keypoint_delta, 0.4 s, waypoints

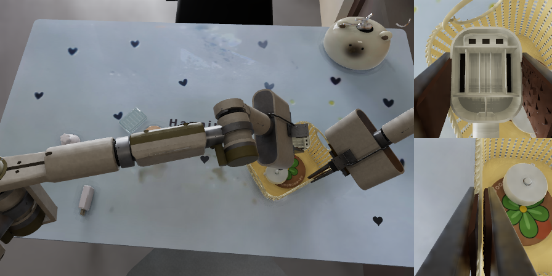R 214 763 220, -61 76 -23, -46 -11 88, 2. L 169 728 297, 53 83 15, 2 17 -99, 41. Camera 849, -5 92 39, 100 5 0

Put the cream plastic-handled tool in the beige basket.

R500500500498500504502501496 L514566497500497514501502487
